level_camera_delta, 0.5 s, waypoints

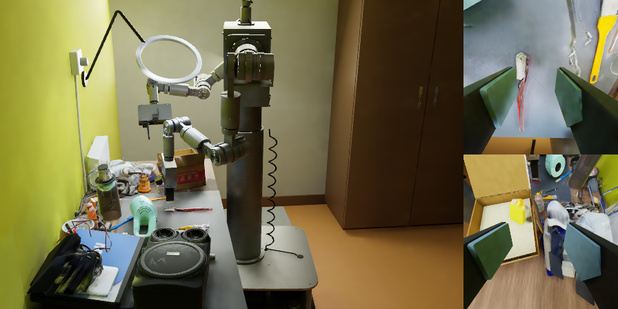R -339 686 2132, 13 72 -68, -98 0 -18, 59. L -246 818 1778, -4 100 2, -23 -3 97, 41. Base. Camera 883, 0 34 94, 100 0 0

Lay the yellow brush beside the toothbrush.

R500500500500500500501 L412502587493495512501 B500500500
